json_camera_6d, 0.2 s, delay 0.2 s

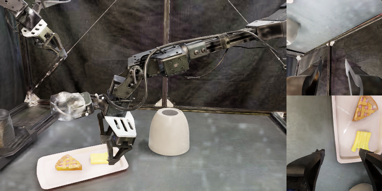R -86 129 605, -33 84 43, -32 -53 79, 62. L -253 -128 777, 56 54 63, -60 -25 76, 39. Camera 392, 0 -95 -31
{"right": {"position": [-0.086, 0.129, 0.605], "rotation": [-0.888, -0.121, -0.444, -0.322, -0.528, 0.786], "gripper": 0.062}, "left": {"position": [-0.253, -0.128, 0.777], "rotation": [-0.568, 0.801, -0.189, -0.605, -0.251, 0.756], "gripper": 0.039}}

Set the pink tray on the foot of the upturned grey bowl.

{"right": {"position": [-0.113, 0.135, 0.597], "rotation": [-0.886, -0.059, -0.460, -0.356, -0.549, 0.756], "gripper": 0.063}, "left": {"position": [-0.253, -0.128, 0.777], "rotation": [-0.567, 0.801, -0.190, -0.606, -0.250, 0.755], "gripper": 0.040}}
